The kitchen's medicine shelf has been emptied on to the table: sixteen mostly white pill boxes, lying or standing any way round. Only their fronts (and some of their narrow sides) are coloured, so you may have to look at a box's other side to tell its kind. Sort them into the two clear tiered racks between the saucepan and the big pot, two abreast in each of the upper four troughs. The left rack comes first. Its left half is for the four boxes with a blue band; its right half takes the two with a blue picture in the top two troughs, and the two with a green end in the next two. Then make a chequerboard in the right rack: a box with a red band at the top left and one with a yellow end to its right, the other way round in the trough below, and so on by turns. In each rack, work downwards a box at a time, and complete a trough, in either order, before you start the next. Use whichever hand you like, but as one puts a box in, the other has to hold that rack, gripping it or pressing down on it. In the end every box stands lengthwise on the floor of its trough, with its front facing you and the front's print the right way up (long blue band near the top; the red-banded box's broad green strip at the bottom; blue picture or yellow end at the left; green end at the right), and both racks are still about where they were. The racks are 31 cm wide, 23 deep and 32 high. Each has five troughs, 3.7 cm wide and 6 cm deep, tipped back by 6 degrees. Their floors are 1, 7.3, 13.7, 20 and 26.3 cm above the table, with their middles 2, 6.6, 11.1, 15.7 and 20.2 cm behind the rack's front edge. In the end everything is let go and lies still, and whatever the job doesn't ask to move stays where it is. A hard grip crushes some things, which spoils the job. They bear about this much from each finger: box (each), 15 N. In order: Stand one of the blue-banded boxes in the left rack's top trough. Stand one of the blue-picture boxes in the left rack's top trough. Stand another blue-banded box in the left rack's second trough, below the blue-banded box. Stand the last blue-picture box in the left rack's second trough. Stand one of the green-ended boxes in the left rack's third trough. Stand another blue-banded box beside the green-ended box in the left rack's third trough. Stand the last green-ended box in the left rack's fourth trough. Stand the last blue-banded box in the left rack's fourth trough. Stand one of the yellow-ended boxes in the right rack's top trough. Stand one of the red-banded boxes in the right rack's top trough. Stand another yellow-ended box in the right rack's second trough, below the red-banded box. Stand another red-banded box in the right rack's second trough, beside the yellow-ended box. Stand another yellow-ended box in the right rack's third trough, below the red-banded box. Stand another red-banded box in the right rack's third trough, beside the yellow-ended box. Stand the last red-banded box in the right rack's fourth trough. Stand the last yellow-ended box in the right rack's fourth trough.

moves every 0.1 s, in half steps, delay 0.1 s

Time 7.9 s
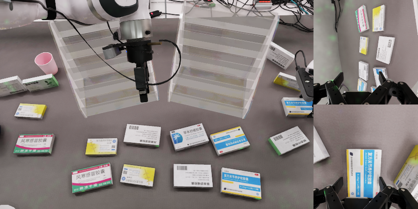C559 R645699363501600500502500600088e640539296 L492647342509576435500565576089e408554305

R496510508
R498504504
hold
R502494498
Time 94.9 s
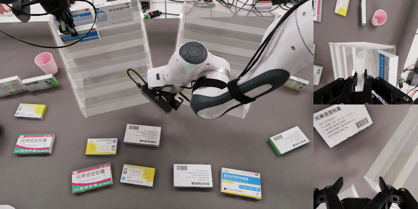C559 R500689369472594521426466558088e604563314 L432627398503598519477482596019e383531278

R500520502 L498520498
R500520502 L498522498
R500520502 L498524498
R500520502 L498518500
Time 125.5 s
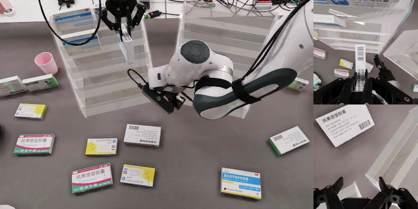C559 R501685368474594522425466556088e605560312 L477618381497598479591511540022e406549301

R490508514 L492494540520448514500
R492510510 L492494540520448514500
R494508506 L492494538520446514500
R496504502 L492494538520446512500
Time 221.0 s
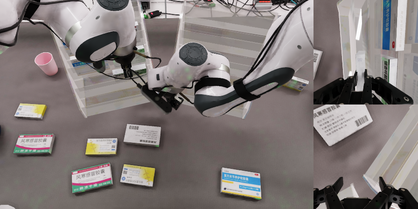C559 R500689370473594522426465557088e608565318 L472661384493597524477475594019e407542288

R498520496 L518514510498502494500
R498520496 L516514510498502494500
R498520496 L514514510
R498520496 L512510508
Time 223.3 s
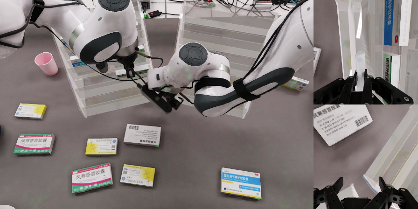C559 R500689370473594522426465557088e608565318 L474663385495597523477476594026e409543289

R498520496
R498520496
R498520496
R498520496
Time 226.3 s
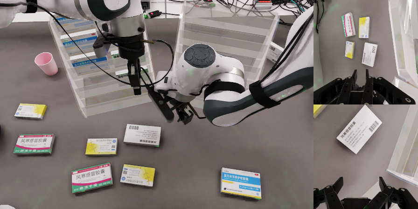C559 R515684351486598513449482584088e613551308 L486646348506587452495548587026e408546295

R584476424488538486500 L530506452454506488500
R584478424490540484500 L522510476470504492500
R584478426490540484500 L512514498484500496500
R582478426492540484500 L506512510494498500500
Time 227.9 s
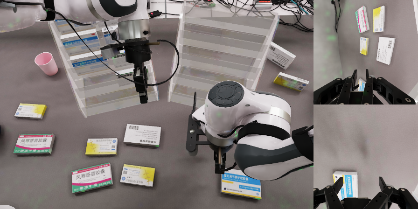C559 R552685308516599495515502599088e618534279 L491647342509576435500565576026e411553302

R580490440506502498500 L496500498
R560490462506498500500 L496500498
R554494470508496500500 L496500498
R546496472506496502500 L496500498
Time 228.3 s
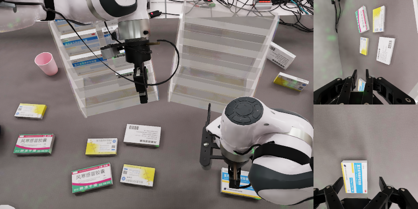C559 R562685298518598495518501598088e620531267 L491647342509576435500565576026e411553302

R542498468 L496500498
R534496476 L496500498
R528500484506498502500 L496500498
R524502488506498502500 L496500498
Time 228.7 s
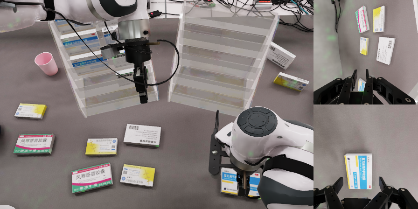C559 R567687294518598496517501598088e621530261 L491647342509576435500565576026e411553302

R520504488 L496500498
R518506488 L496500498
R516504488 L496500498
R514504488 L496500498
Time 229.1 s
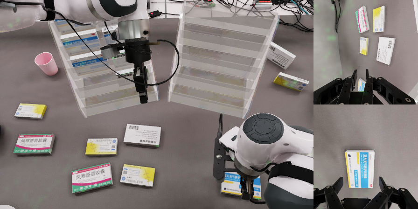C559 R569688292518598496517501599088e621530259 L491647342509576435500565576026e411553302

R514506486
R512504488
R508502490
R506498494
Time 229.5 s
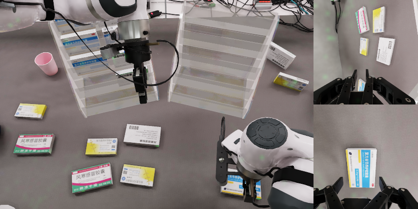C559 R571689291518598497516500599088e621530259 L490647342509576435500565576026e411553302

R502496496
R502496498
R502496498
R504496498
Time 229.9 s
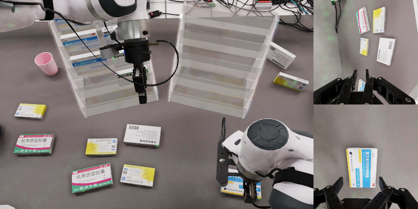C559 R571690290517598496517501599088e621530259 L490647341508576435500565576026e411552302

R504496500 L502502502
R504494504 L502502504
R504496506 L502502504
R502496504 L502502504
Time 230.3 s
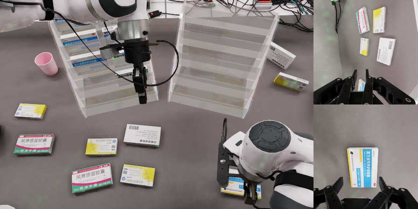C559 R571689290517599498518499598088e621530257 L490647341508576435500565576026e411552302

L502502504
L502502504
L502502504
L502502504
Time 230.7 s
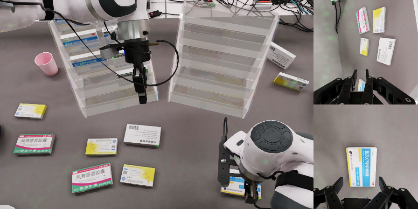C559 R571689290517599498517499599088e622530256 L490647341508576435500565576026e411552302

L502502502
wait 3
R500502498500500508500
R500500500502500518500
R502498504504500528500
R510494510510500530500
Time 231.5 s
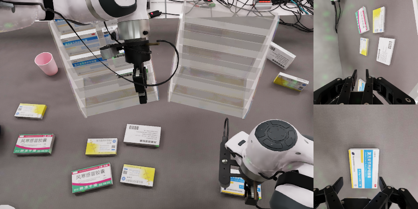C559 R570690289509600495517503598088e622530255 L490647342509576436500565576026e411552302

R512492512512498520500
R512492512510498510500
R506492510508500504500
R502494510
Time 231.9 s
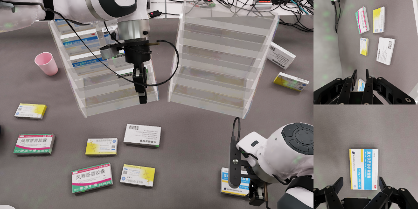C559 R571689289501600499517501599088e625530251 L490647342509576436500565576026e411552302

R502496508
R502498506
R502498504
R502498504
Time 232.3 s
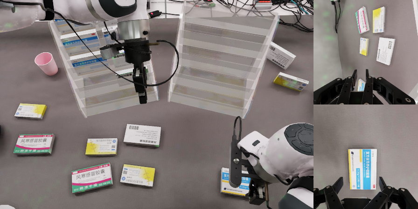C559 R571689290500600500517500599088e625530250 L490647342509576436500565576026e411552302

hold
R500514502
R500530500
R500530498
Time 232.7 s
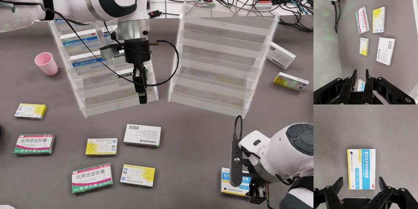C559 R571689291499600502517498599088e625530251 L490647342509576436500565576026e411552302

R498540492
R494544490492502500500
R490546488492502500500
R488538484490504502500
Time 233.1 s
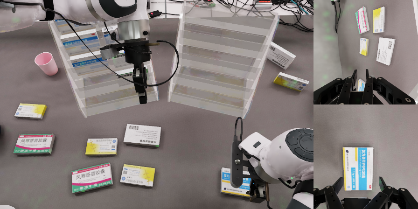C559 R573692293501600505515495599088e623530256 L490647342508576435500565576026e411552302

R484536480488504504500
R482532482488504504500
R480530486490504504500
R478530488490504504500
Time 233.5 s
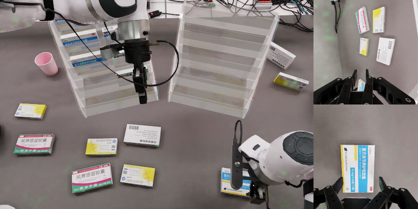C559 R574696292501600504515496599088e621531267 L490647342508576435500565576026e411552302

R476532486490504504500
R478528486492502502500
R480522488492502502500
R482518490494502500500
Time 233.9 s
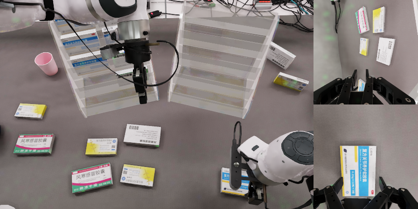C559 R573698292500600503516497599088e620532274 L490647342508576435500565576026e411552302

R484514492
R486512494
R490512496
R492512496
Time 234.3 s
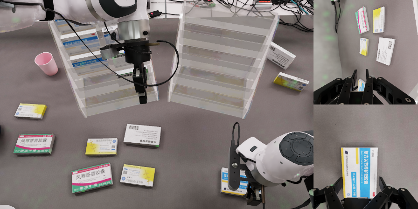C559 R572699291500600502516498599088e619533276 L490647342508576435500565576026e411552302

R494512498
R498508500
R500504502
R504500502
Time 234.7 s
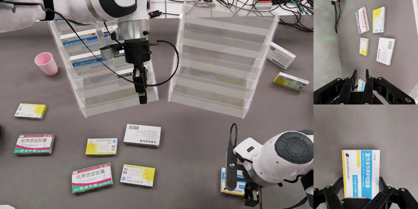C559 R571701290500600500517500599088e618534279 L490647342508576436500565576026e411552302

R504496504
R504496504
R504496502
R504496502
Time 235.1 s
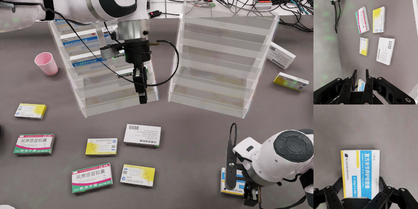C559 R571701290500600500517500598088e618534280 L490647342509576436500565576026e411552302

R504496502
R504496502
R504496502
R504496502
R504496502
R502496502
R502496500
R502496498
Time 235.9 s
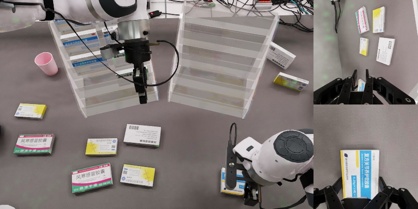C559 R571700291500600500517500599088e618534279 L490647342509576436500565576026e411552302

R504498498
R504500498
hold
hold
